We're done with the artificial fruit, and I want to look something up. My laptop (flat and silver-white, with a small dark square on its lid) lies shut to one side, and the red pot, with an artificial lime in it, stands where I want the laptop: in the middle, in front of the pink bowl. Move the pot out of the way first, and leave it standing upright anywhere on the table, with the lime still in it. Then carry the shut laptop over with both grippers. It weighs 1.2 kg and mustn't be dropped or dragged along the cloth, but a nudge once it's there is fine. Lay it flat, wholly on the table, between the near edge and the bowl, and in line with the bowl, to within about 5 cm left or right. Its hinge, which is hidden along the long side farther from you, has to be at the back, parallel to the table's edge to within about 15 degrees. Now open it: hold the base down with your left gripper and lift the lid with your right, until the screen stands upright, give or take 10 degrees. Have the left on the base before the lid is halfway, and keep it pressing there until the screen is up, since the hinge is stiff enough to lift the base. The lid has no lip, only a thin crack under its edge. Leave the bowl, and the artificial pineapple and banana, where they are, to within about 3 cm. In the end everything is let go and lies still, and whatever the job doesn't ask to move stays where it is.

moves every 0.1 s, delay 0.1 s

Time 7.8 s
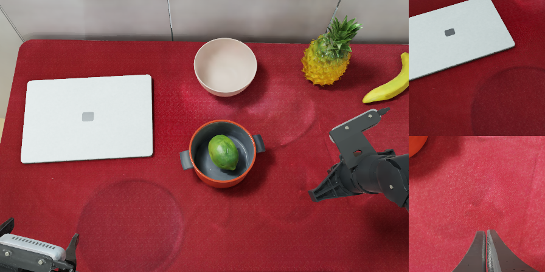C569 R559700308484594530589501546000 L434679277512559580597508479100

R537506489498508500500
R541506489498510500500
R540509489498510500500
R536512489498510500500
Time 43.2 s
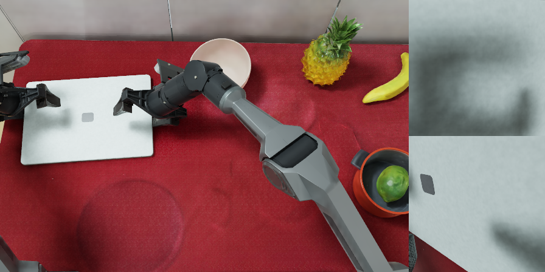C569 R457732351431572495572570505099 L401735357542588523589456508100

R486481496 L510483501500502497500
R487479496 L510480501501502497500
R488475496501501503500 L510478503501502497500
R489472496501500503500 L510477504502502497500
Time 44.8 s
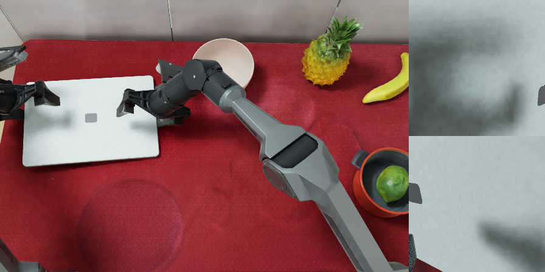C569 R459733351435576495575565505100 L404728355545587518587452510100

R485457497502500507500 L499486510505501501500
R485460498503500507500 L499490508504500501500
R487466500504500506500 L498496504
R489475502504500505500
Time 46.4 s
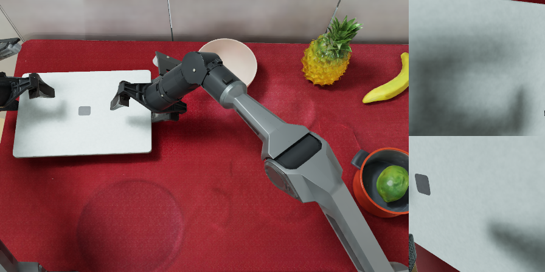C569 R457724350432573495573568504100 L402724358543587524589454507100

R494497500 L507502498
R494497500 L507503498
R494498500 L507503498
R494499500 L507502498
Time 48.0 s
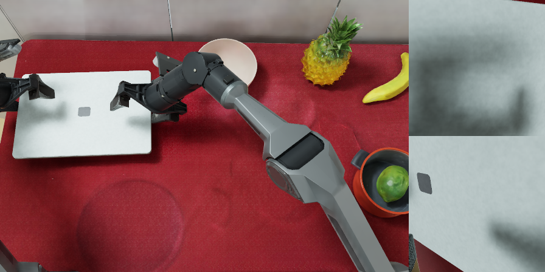C569 R458723349432573495573569503100 L402724357543587523589454507100

R507500472503499501500 L519503469498502498500
R511500467 L523504465498502498500
R517499465502498501500 L529504464498502498500
R521499464502498501500 L534505464498503498500
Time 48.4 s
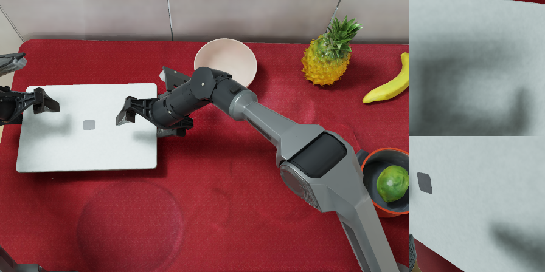C569 R462723339431572495572569503100 L406724348543587523589454506100

R518500472501497501500 L531505471497503498500
R522500475501497501500 L534505474497503498500
R526500474501497501500 L538504474497502498500
R524500479501497501500 L536504476497502497500
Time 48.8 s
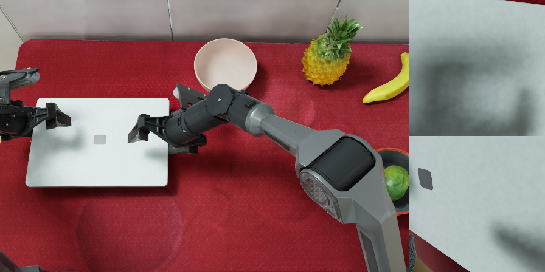C569 R470722330431572495572569502100 L414724340542588523590456504100

R527500480500496502500 L539504477497502497500
R531499479499496502500 L542504478496503497500
R526499481499496502500 L538504480496503497500
R529499480498495502500 L541505481496502497500
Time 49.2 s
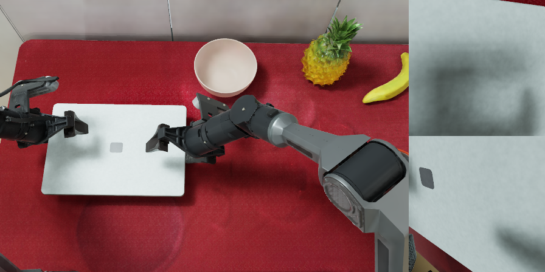C569 R479721325430571496571570502100 L424723336542588524590456502100

R532499477498495503500 L544504481496502497500
R525499479498494503500 L537504483496501497500
R527498478497494504500 L540503485496501497500
R530497476496493505500 L544503487496501498500
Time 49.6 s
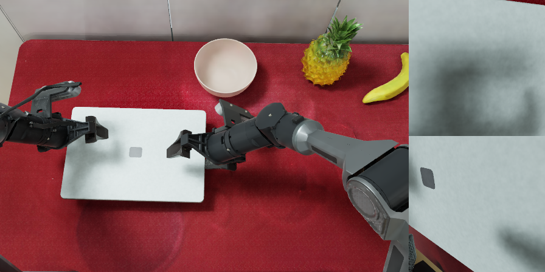C569 R490721322430571498571570501100 L435723334542587524590457501100

R524497477495492505500 L537503488496501498500
R525497476494492505500 L539502489497501498500
R528496474494491506500 L542502491497501498500
R522496473494491506500 L537502492497501498500
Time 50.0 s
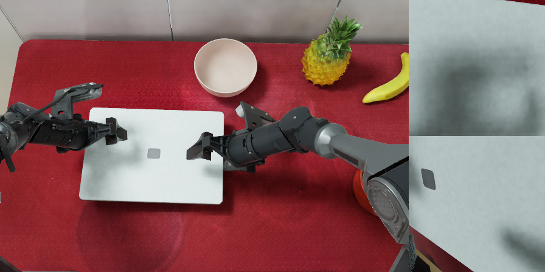C569 R500720321429571500571571501100 L445723334541587525590457500100

R524496473494491506500 L539500494498501498500
R526496471493490506500 L542499497
R522496471493490507500 L537499498499500498500
R523497471492490507500 L540498501
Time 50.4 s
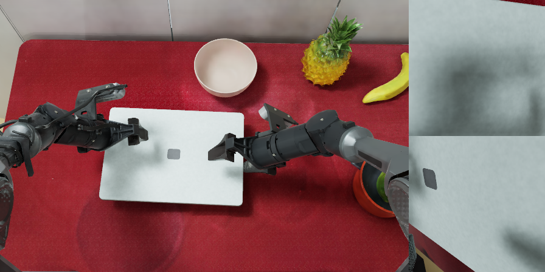C569 R511720320429570501570571500100 L456723334541587525590457499100

R526497470492490507500 L544497504500500498500
R521496470492490507500 L540498505
R521496468491489508500 L541499505500501499500
R522496467490489509500 L542499505501501499500
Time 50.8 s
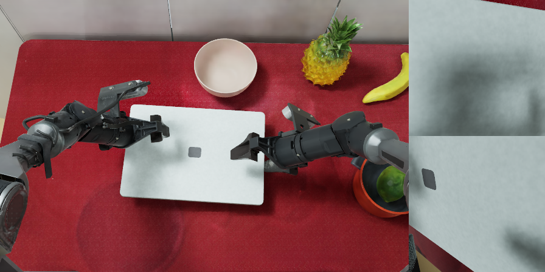C569 R522719321429570503570571499100 L467722336542587527590456499100

R520496466490489510500 L541499506
R516497466490488510500 L539499507502501499500
R506500465490488511500 L530502506
R499502464489488511500 L525505506
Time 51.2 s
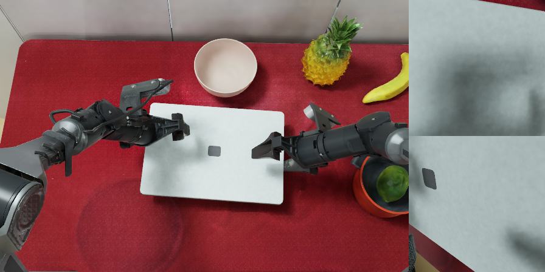C569 R532720321429570503570571499100 L478722337543586527590456498100

R491510464489489512500 L517513502500501500500
R486517464488489513500 L513520500499502500500
R483520464489489513500 L511521498
R482518465489490513500 L510521496500503499500
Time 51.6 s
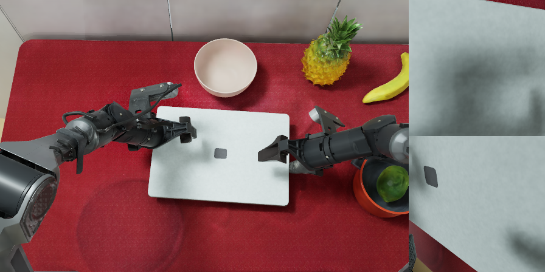C569 R535724321429570502570571500100 L480728337542587526590457499100

R482513466490491513500 L511518495499503499500
R482510466490491514500 L512515495499504499500
R485507470491492512500 L510512493498504499500
R489505474493493510500 L507509490497504498500
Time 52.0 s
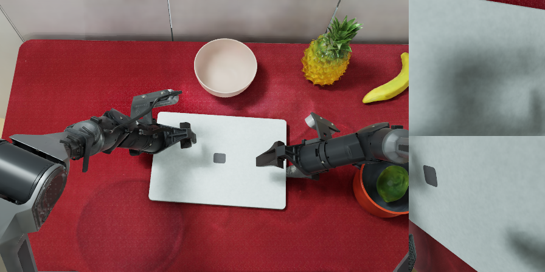C569 R535731321428570502570572500100 L480734336542587525590457499100

R498502479495494507500 L500505488496503498500
R505503484496495504500 L494502487496503498500
R505503483495496505500 L494502487496503498500
R509502486496497503500 L490502489496502500500
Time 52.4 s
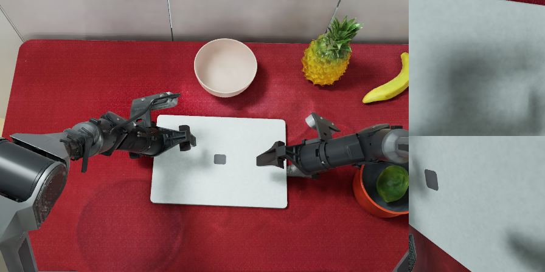C569 R535732322428570503570572501100 L480735335544587524589455499100

R512502487496497502500 L486502493497501501500
R510502486496497502500 L484502497
R509501483495496502500 L483502498499499503500
R511504479493496501500 L481503499499499504500
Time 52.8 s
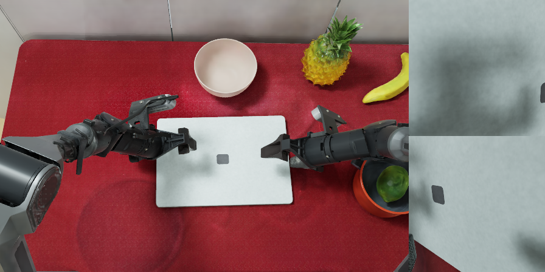C569 R538729326429570509570571505100 L481732332548585520587451499100

R510503474490496501500 L481499500499499505500
R508500472489496501500 L480496502499498506500
R506504470488496502500 L479502504500498507500
R505511470488496502500 L479507506501498507500
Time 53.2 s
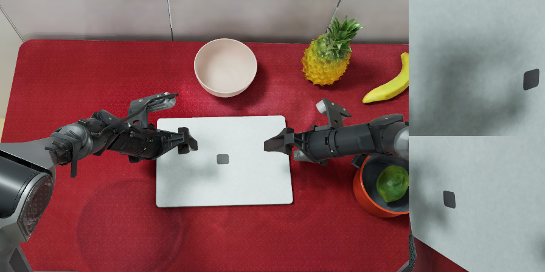C569 R539723328429570512571571506100 L481727330550584518586449499100

R506516471488496502500 L480511508502498507500
R506518471489495501500 L480513508501498506500
R506518471489495501500 L480513508501497506500
R506518471489495501500 L480513509502497506500
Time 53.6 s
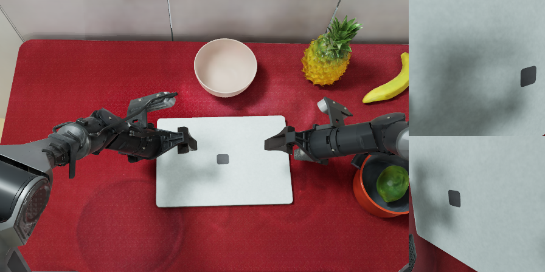C569 R539722328429569512570571505100 L481726329550585518586449499100

R504518473489496501500 L483512508501497506500
R502514479492497501500 L487511505501498505500
R501508488495498500500 L492508502500499503500
R500503496 L496505500
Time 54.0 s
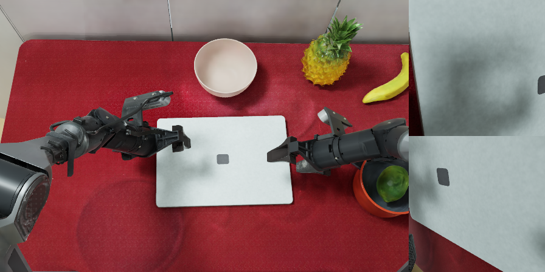C569 R540726322428569503569572502100 L477728331546587520588453499100

L499502499
L500501498
hold
hold
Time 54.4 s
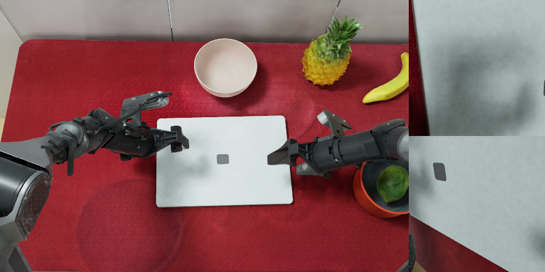C569 R540727321428569502570572502100 L476729331545587520589454500100

hold
hold
hold
R498498491498497499500 L498497499500501498500
